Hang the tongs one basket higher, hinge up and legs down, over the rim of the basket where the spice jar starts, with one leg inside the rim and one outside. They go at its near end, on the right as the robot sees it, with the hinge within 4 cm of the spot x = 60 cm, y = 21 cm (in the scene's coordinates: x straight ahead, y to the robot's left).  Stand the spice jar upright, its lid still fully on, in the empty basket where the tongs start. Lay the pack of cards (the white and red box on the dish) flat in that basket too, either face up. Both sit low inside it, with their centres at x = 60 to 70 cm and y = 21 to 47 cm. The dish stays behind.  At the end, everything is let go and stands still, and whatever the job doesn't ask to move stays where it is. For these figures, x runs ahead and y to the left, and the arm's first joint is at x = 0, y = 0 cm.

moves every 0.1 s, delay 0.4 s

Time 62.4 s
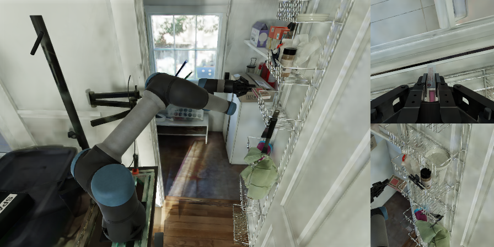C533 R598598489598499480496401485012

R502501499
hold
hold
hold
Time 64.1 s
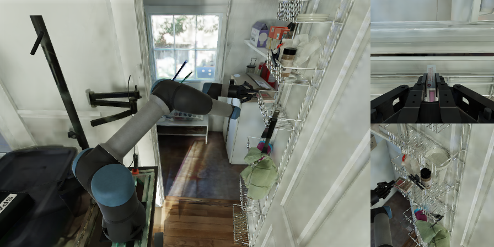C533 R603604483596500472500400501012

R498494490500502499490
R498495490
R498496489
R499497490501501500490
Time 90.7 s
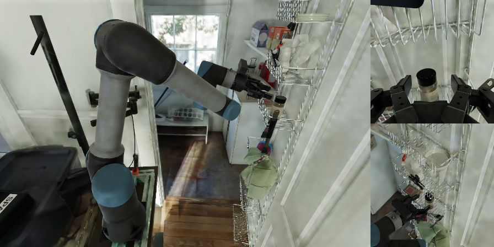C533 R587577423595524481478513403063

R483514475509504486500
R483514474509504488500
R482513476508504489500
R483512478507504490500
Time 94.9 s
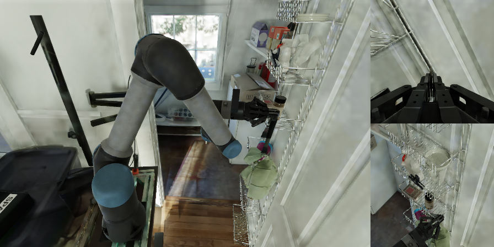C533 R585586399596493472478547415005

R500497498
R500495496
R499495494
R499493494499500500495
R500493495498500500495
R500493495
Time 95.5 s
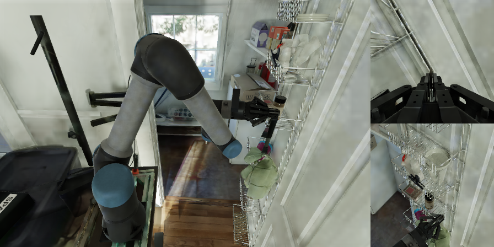C533 R586585398596493472478547415005

R500494496498500501495
R500494496
R500494496498500501495
R499494496498501501495
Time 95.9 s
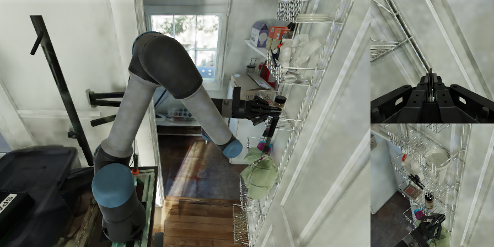C533 R586582397596492472478546414005

R498492495497501501495
R498489494
R497486492498501500495
R497487492
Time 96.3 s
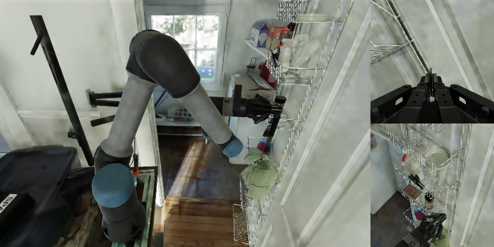C533 R586580396596493473478544413005

R496487490500500500495
R496487490
R495488490
R495488491
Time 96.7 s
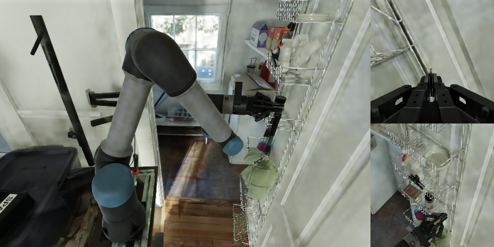C533 R585576394596493472477542412005

R496489490
R496488490
R496489490
R496489491
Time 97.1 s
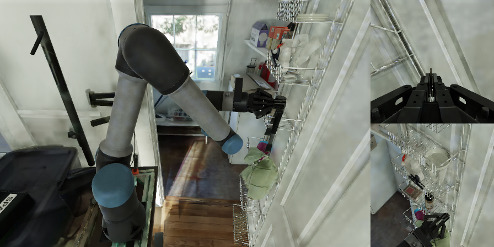C533 R584572391596493472478542412005

R496489491
R496489491501500500495
R496489490
R496490489502500499495
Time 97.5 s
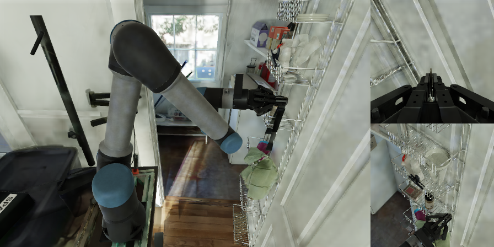C533 R582567388596493472478542412005

R496491489
R495491489
R495491489501500500495
R495491488502500500495
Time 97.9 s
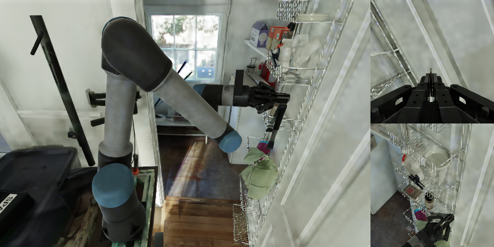C533 R581563384596493472478544413005

R496491489
R496491488502500500495
R496492488502500500495
R495493487503500499495
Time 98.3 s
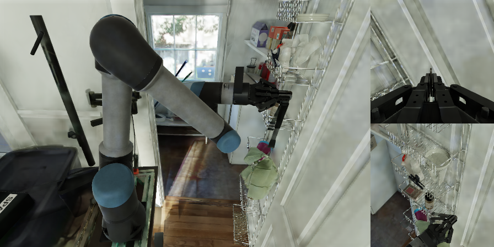C533 R580559381596492472478546414005

R495493487503500499495
R495493487
R495493487503500500495
R496493488
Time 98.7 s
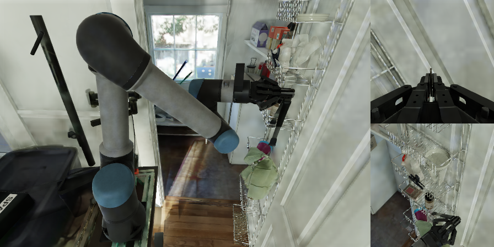C533 R578555376596493472479548415005

R496492488
R496492489501500500495
R495492489
R495492489502499500495
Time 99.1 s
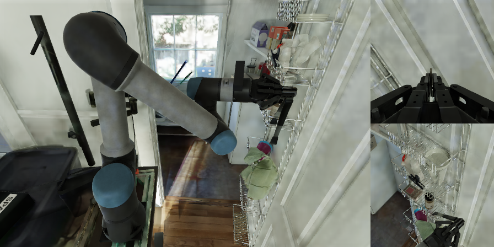C533 R577552372596493471479552417005

R496491489
R497495493
R499499497
R500502499
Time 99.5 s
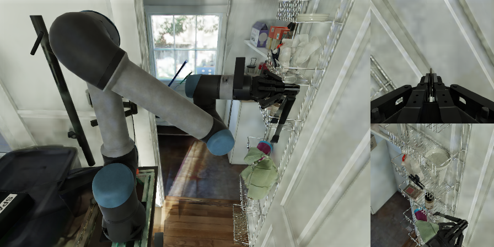C533 R575549368596493472480553418005

R500502500
R500502500
hold
hold
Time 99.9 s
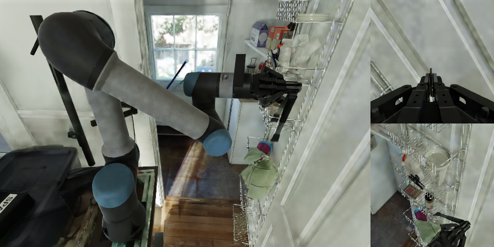C533 R574547366596493472480553418005

hold
R501497502499500500495
R504487506495501500495
R509472513490501500495
R512455521485501499495
R512441528482501499495
R510430533479502499495
R506421537476503500495
R500415539475504500495
R493412539475504500495
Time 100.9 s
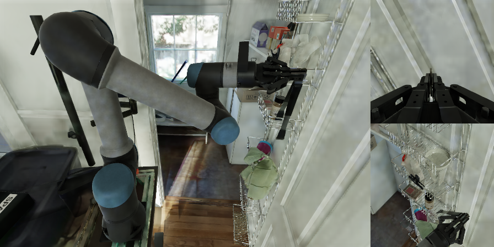C533 R578533372595488473479540411005

R486413537477505500495
R481416533478505500495
R477422529480505501495
R475432523482504501495
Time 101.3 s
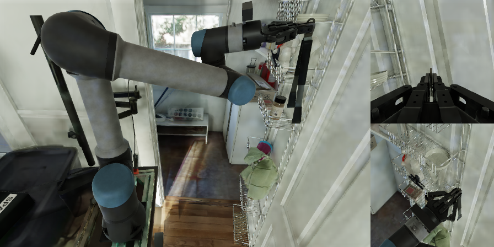C533 R579504386594480473475511404005

R476443518485504501495
R480458512489503500495
R488473507494502500495
R494488503
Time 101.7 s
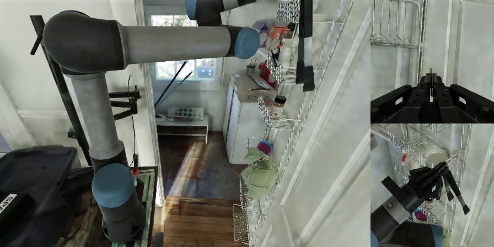C533 R571475397593474474469486406005

R499496502
hold
hold
hold
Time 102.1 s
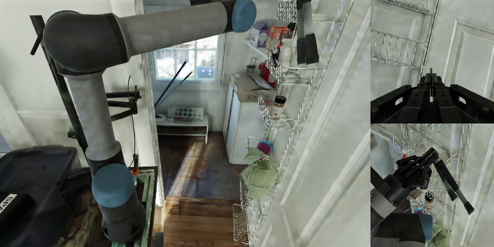C533 R566464400592472474467476409005

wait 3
R501502505506498499495
R501505511513496497495
R502509512515496496495
R501511509511497497495
R501513504505498499495
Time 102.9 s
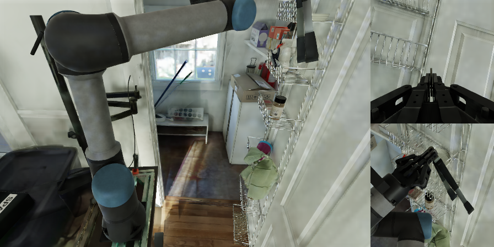C533 R566464400592472474467477408005

R501516503
R502517502
R501516501
R502517501
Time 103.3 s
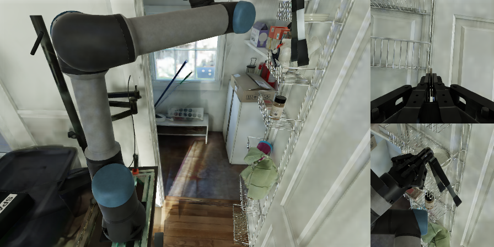C533 R566467404592472474471493405005

R502517501
R503518501499501500495
R503517501
R504518501
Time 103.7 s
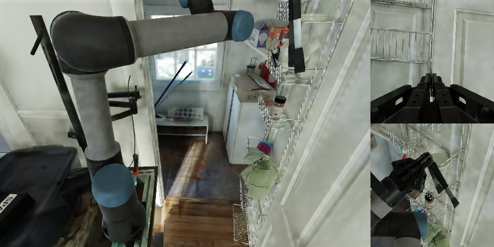C533 R567473404593472474471493405005

R504518502499500500495
R504518502
R504518501498500500495
R504518501
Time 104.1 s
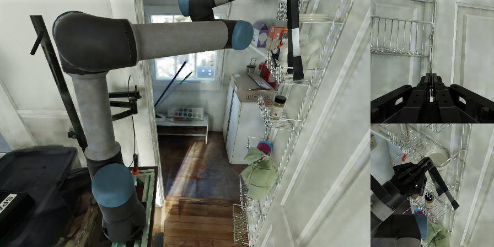C533 R568479405592472473470492405005

R505518501
R506518501499501500495
R506518500
R505518500498501500495
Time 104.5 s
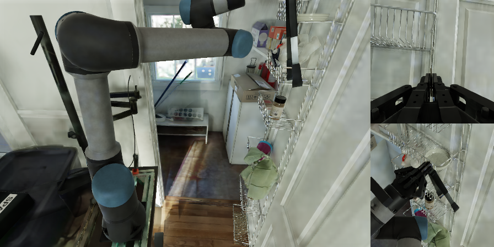C533 R569484405592471474470491405005

R505518500
R505518501
R506518501
R505518501499500500495
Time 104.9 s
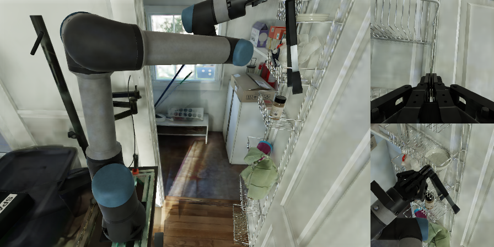C533 R570490406592471473469490405005

R505518500
R505518500
R506517500499500500495
R506517500
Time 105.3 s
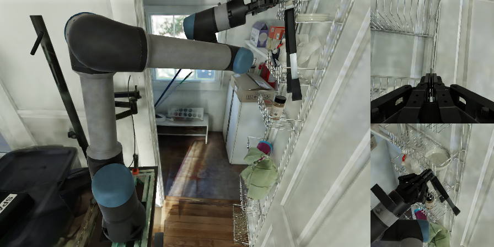C533 R572496406592470473469489405005

R506518500
R506518500499500500495
R506518500
R506517499
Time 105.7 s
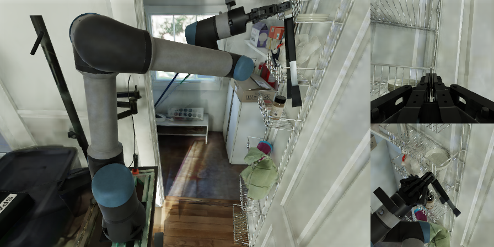C533 R573501406592470474469488406005

R506518499
R507517499
R508517499
R508517499500500502495
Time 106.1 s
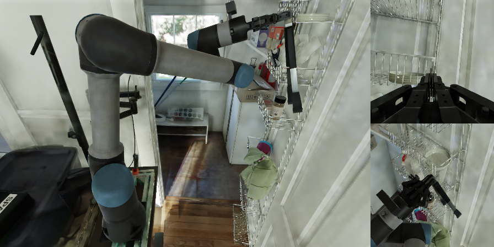C533 R575507406592469474469488406005

R508517499
R508517498500500504495
R509517498500500504495
R509516498500500505495
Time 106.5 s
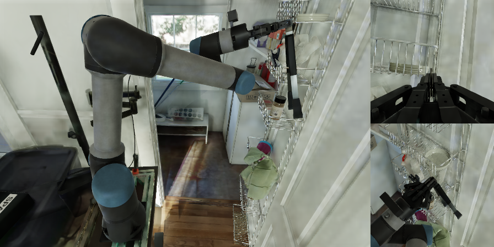C533 R577513406592470474469488406005

R509515498500501504495
R510515497500501505495
R510516497501500505495
R510516497501500506495
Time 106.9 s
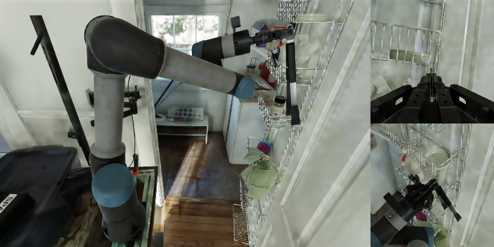C533 R580518406593474474470486406005

R509515497501500506495
R508514497501501507495
R508514496501500507495
R507514496501500506495
